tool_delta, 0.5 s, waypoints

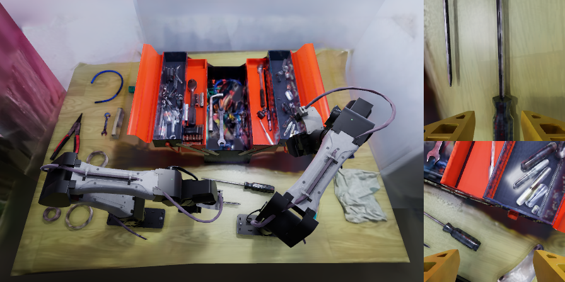R 282 647 370, -19 88 43, 93 1 37, 57. L -32 810 244, 26 94 24, -11 27 -96, 35. Camera 913, 1 87 50, 100 -2 0

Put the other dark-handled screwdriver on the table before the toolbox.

R500500500500500500501 L426401414494497433501
